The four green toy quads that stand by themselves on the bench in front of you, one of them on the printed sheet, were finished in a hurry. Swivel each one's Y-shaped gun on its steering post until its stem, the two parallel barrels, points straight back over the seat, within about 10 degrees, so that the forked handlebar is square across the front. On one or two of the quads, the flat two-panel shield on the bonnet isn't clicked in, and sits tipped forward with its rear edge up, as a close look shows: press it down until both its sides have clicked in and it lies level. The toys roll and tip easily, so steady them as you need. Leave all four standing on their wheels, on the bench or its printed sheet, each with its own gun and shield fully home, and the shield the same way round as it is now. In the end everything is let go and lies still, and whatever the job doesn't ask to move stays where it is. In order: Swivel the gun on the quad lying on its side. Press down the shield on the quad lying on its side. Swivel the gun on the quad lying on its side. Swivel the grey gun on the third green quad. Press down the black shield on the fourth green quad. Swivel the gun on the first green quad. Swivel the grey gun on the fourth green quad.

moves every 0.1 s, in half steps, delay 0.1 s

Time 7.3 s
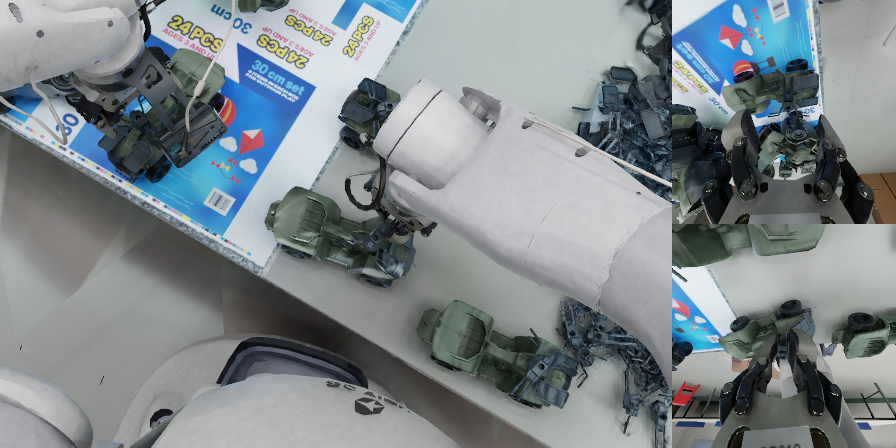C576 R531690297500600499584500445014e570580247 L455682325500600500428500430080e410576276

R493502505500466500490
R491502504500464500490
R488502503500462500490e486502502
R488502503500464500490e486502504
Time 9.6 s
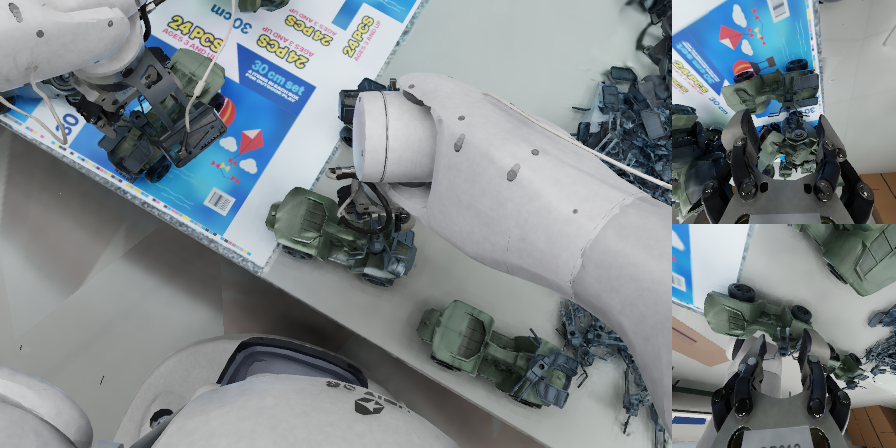C576 R526687298500600499600500505049e569581248 L455682325500600500428500430080e410576276

R512476488502468499509e528490488
R516490476500462500512e535494489
R512494473499462503508
R514496472498462501512
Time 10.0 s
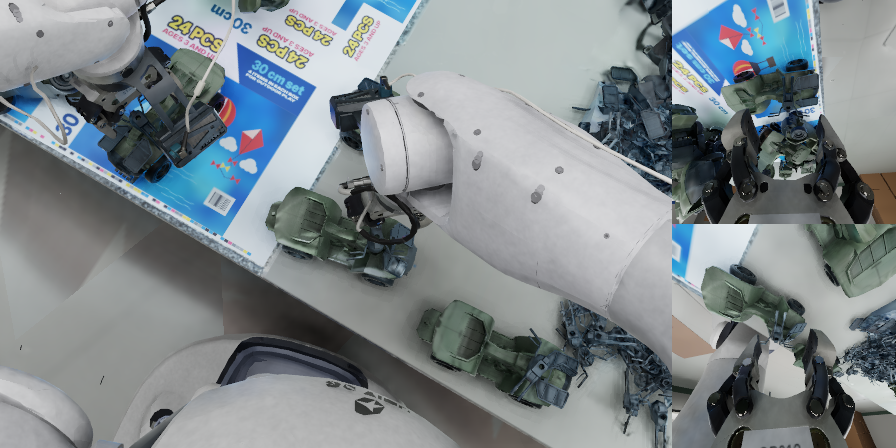C576 R529683295500600500595500531063e573578245 L455682325500600500428500430080e410576276

R515498474500462500509
R511498484500478500505
R509500485500482500508
R512500486500476500508
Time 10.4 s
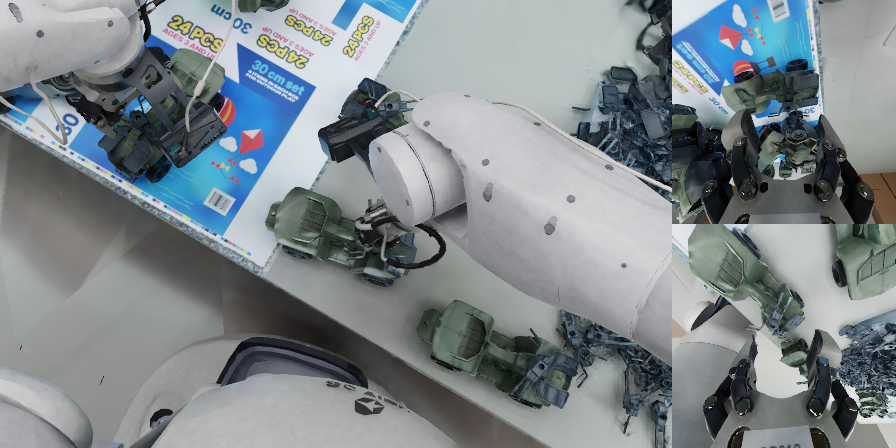C576 R531683291500600500587500550073e575576243 L455682325500600500428500430080e410576276

R511502484499476498505e520502496
R507500491499488498500e515504500
R502502488499488503500
R506504489500484500500
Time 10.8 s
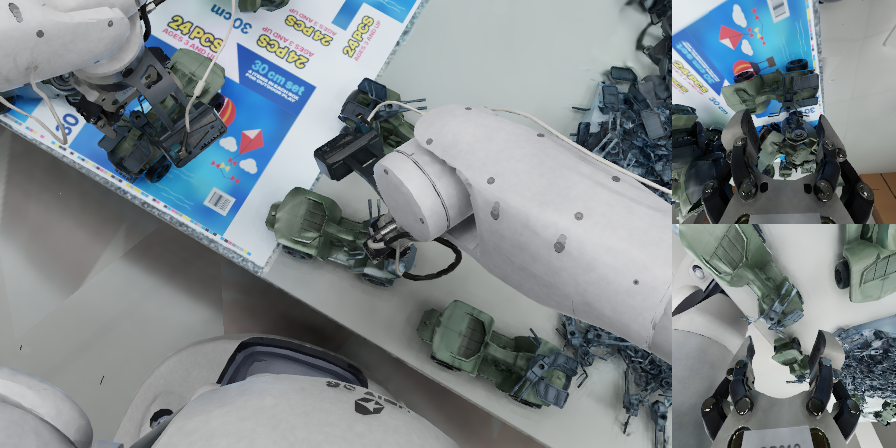C576 R533683289500600500579500561078e578576242 L455682325500600500428500430080e410576276

R508504488500482500500
R509504490500480500500
R506502493500490500500
R503502497
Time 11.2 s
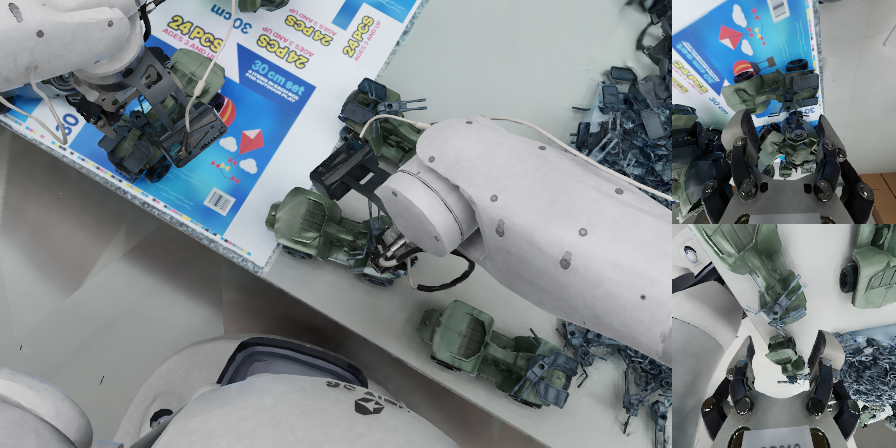C576 R534684286500600500572500570078e579576241 L455682325500600500428500430080e410576276

hold
hold
hold
R505502502500500500463
R505506502500500500463
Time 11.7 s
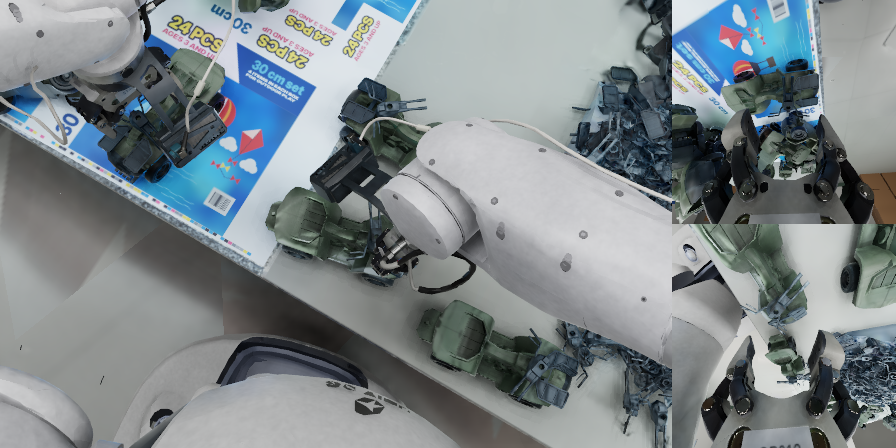C576 R534684286500600500572500569067e579576241 L455682325500600500428500430080e410576276

R505508502500500500474
R504508500500500500492
R504512500
R502514499
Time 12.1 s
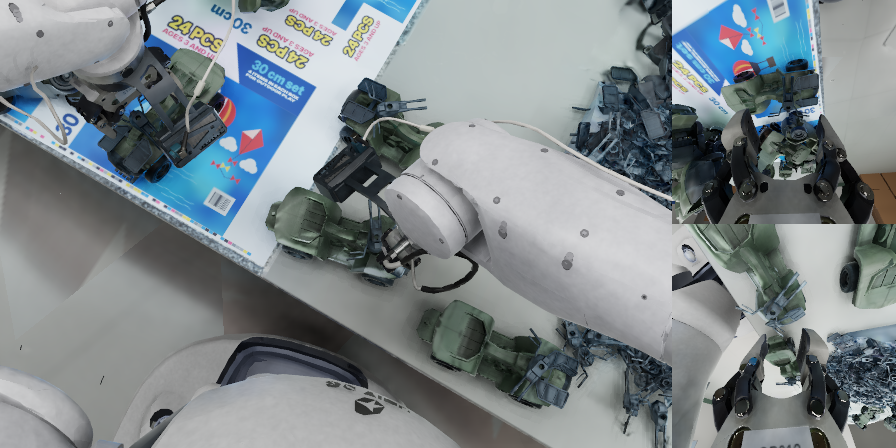C576 R535686287500600500572500569041e579577242 L455682325500600500428500430080e410576276

R502516499
R500512500
R502514499
R500514500
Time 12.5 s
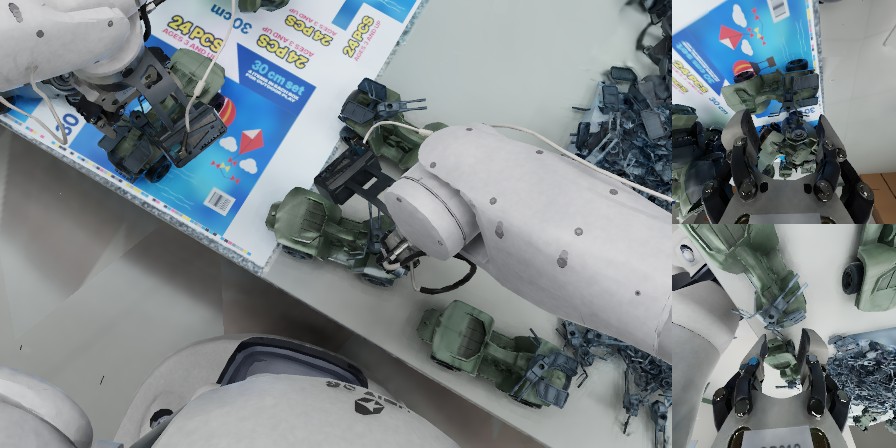C576 R535688287500600500572500569041e579578243 L455682325500600500428500430080e410576276

R502516499
R499512498
R501512497
R500514500
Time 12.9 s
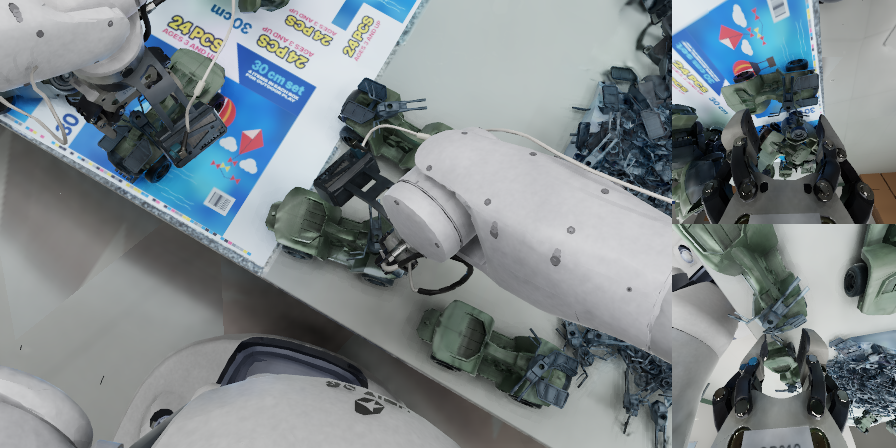C576 R535691287500600500572500569041e579579244 L455682325500600500428500430080e410576276

R502512499
R502510499
R501512502
R500512500
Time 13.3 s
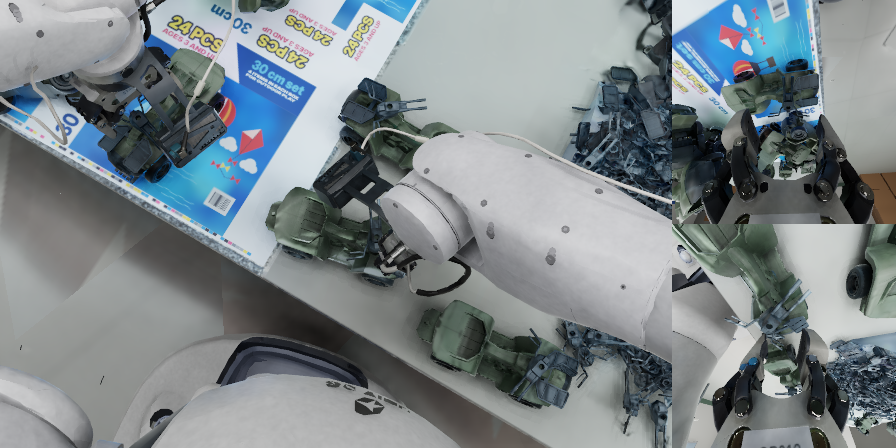C576 R535693287500600500572500569041e579579245 L455682325500600500428500430080e410576276

R500510500
R501508502
R503508501
R503508501
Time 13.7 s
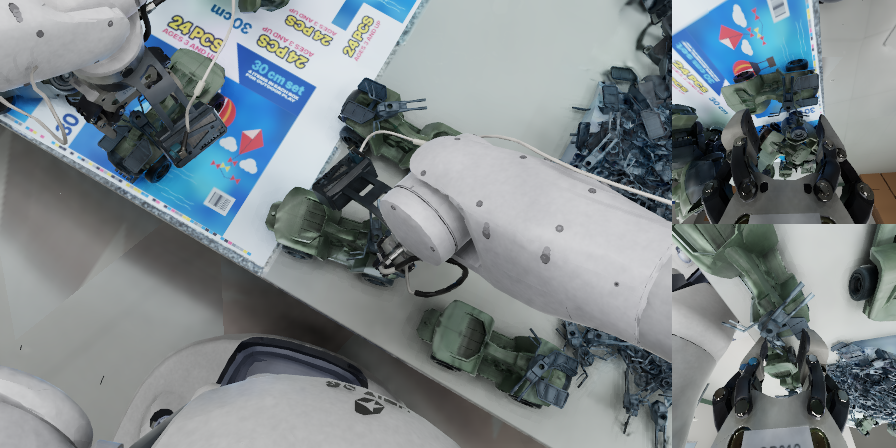C576 R535694287500600500572500569041e579580245 L455682325500600500428500430080e410576276

R502508499
R502510499e507510506
R500510500e508510508
R499508498
